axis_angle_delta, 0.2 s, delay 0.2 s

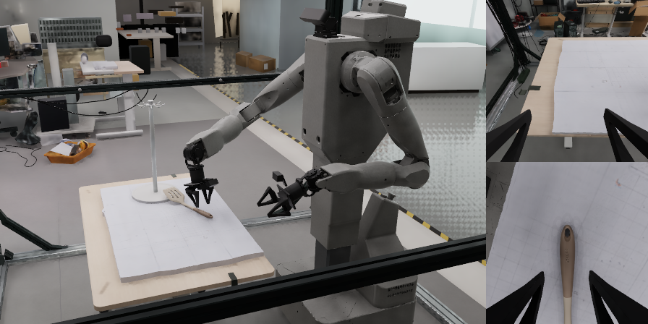R 582 -76 52, -9 24 -97, 92 39 1, 55. L 437 245 146, 92 1 -39, 1 -100 -1, 89. Camera 1050 1701 899, -32 -88 -34, -94 34 0

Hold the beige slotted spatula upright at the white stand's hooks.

right position: -0.2 0.4 -3.6; rotation: -0.21 0.98 0.06 0.4; gripper: 4.8
